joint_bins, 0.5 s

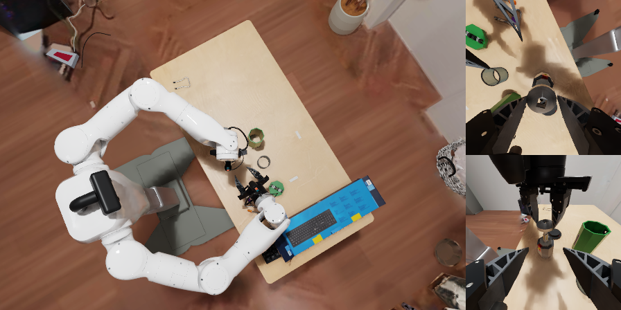R joints -20 -47 5 -59 52 -10 76, 466 -97 156, -15 85 -50, 98 18 0, 63. L joints -7 -75 19 -78 -21 34 -70, 451 3 151, 2 0 -100, -91 42 -2, 52. Camera 388 -162 1407, 6 12 -99, 90 -43 0

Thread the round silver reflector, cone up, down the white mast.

128 128 128 128 128 128 128 195 129 127 133 129 123 127 134 115
